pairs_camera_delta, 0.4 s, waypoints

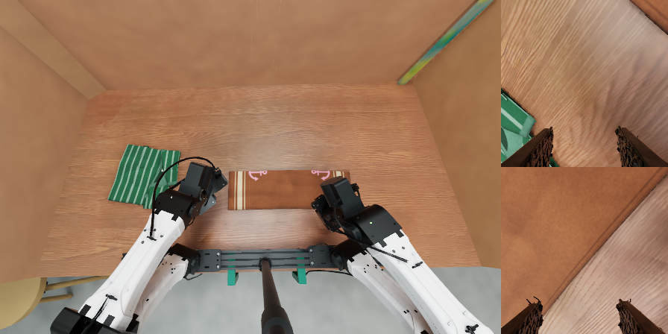R 226 133 664, -9 6 99, 57 82 0, 41. L -165 85 681, -9 -2 100, 61 79 7, 42. Camera 782, -2 -34 -94

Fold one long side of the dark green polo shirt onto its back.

R: position x=-121 y=-48 z=+8 rotation rx=-5.1 ry=+4.1 rz=-22.7 grip=+1 | L: position x=-92 y=-76 z=+26 rotation rx=-11.2 ry=+2.1 rz=-39.0 grip=+1
